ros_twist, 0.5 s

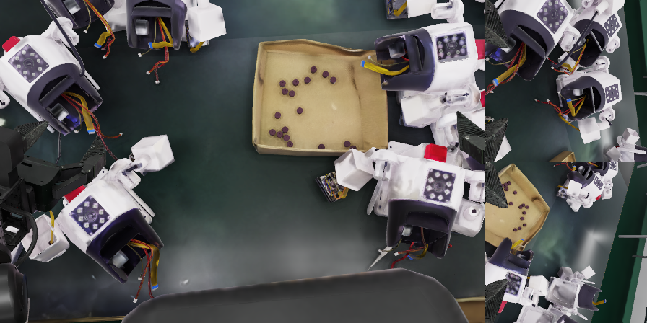R 347 -319 340, 70 36 -62, 48 -88 3, 87. L 374 275 191, 73 -26 -64, -33 -94 1, 86. Camera 159 13 979, 18 -1 -98, -6 -100 0

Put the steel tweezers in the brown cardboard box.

right_twist: {linear: {x: -0.055, y: 0.026, z: -0.025}, angular: {x: -0.07, y: 0.06, z: 0.34}}
right_gripper: {position: 0.078}
left_twist: {linear: {x: 0.016, y: -0.119, z: -0.012}, angular: {x: 0.04, y: 0.05, z: -0.15}}
left_gripper: {position: 0.076}
